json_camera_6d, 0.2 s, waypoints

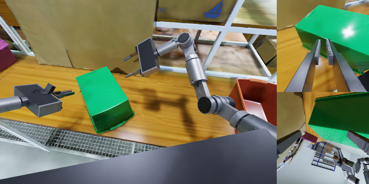R -63 -127 692, -81 29 51, 15 94 -30, 92. L -314 3 607, 44 -17 88, 84 44 -33, 12. Base. Head -10 52. Camera 655, 0 -61 -79
{"right": {"position": [-0.063, -0.127, 0.692], "rotation": [0.564, 0.169, 0.808, 0.148, 0.942, -0.301], "gripper": 0.092}, "left": {"position": [-0.314, 0.003, 0.607], "rotation": [0.332, -0.884, -0.328, 0.837, 0.437, -0.330], "gripper": 0.012}, "base": [0.000, 0.000, 0.000], "head": [-0.174, 0.907]}

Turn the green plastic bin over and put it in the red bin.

{"right": {"position": [-0.073, -0.096, 0.731], "rotation": [0.564, 0.171, 0.808, 0.151, 0.941, -0.304], "gripper": 0.092}, "left": {"position": [-0.314, 0.034, 0.646], "rotation": [0.334, -0.884, -0.328, 0.838, 0.438, -0.326], "gripper": 0.012}, "base": [0.000, -0.001, -0.001], "head": [-0.173, 0.905]}
